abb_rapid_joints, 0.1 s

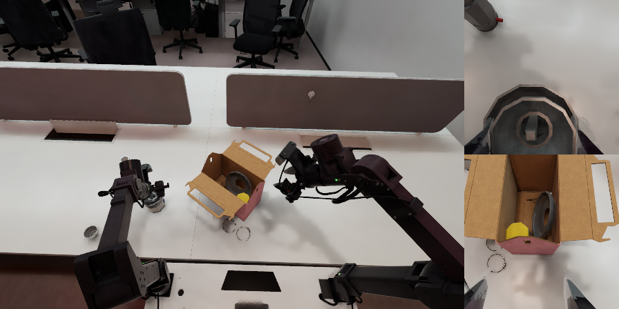R joints 40 73 91 -65 -8 -12, 241 -77 300, 39 54 -75, 81 -59 0, 60. L joints 20 71 52 -42 2 3, 284 392 104, 42 11 -90, 27 -96 1, 64. Camera -100 75 817, 64 0 -77, 2 -100 2
T_ROB_R: MoveAbsJ [39.5,73.4,91.4,-65.2,-8.1,-11.5], vmax, fine, tool0;
T_ROB_R: g_MoveTo 60.4;
T_ROB_L: MoveAbsJ [19.8,71.5,52.0,-42.4,2.3,3.4], vmax, fine, tool0;
T_ROB_L: g_MoveTo 63.8;

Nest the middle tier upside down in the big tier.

T_ROB_R: g_MoveTo 60.1;
T_ROB_L: MoveAbsJ [20.0,71.4,51.8,-42.4,2.0,3.5], vmax, fine, tool0;
T_ROB_L: g_MoveTo 53.4;
